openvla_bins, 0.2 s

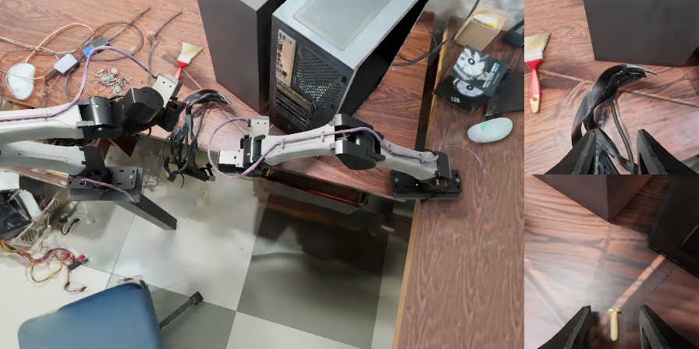R -9 -115 1053, 5 -51 86, 100 5 -3, 32. L -227 -193 910, 44 -43 79, 83 53 -17, 26. Camera 979, -1 -30 -95

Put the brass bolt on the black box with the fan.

128 128 129 128 128 128 90 128 128 128 128 128 128 75
